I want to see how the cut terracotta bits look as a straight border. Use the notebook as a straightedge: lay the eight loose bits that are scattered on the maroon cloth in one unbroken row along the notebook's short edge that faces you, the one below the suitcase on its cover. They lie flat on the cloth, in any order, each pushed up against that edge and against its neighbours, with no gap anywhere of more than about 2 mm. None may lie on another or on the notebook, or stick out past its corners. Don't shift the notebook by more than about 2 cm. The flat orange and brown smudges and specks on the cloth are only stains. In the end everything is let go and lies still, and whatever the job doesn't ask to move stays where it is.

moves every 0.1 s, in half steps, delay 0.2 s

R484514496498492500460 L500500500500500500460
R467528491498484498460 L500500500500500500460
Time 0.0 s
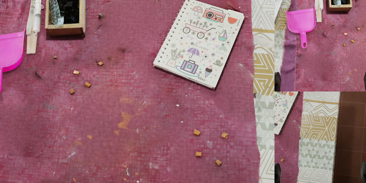C569 R582637317499589546600500501088 L418636320500588547600500500088

R459534488498478498460 L525512511504510500460
R459526486500478496470 L552524521508520501470
R465518486502480496482 L568530525510528501482
R459528486500476496500 L566534525508526499500
R453538485498472496500 L560536528506524499500
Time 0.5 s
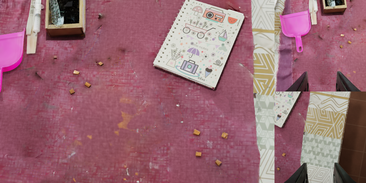C569 R575645315494591542599501512029 L426641324506587549599500489030

R449544483496468496500 L559542532502524498500
R463530486498476496500 L544532522502516498500
R459532486499474494500 L550534525502520498500
R451540487499470494500 L557536530504524496500
R449546483497470494500 L563536530504526496500
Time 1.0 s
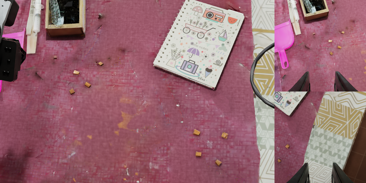C569 R567653313490593536596500527029 L436648329512585551597500476030

R451552483495470493500 L563540528502528496500
R453556485493470491500 L565538529504530496500
R451558485491468491500 L567538529504530496500
R449560485493468489500 L571542529504532496500
R447564485493466489500 L573544529504534496500
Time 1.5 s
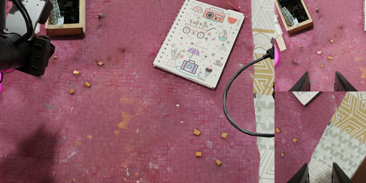C569 R555664310485595528588500547029 L448655336522583552592500461030

R453560483493468489500 L570542527504532496500
R453560483493468489500 L570542527504534496500
R451562483493468489500 L571542529504534496500
R456558482493470489500 L568540525504534496500
R456560482493468487500 L571532529504534496500
